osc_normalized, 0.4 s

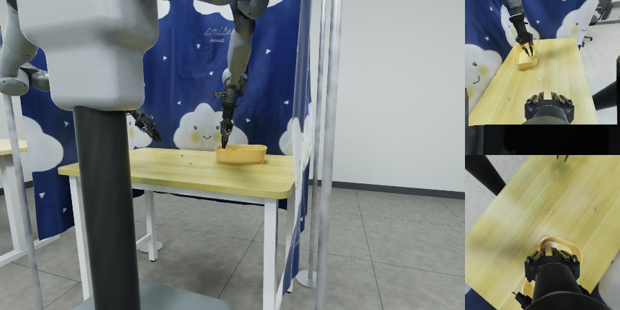R 550 -130 78, -9 12 -99, 79 62 0, 21. L 415 126 116, 14 -60 -79, -99 -12 -8, 27. Camera -587 -595 265, 92 34 -18, 35 -94 -1

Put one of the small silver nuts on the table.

[0.093, -0.170, -0.082, -0.018, -0.011, 0.034, 0.54, 0.182, -0.220, -0.109, 0.075, 0.021, -0.335, 0.41]
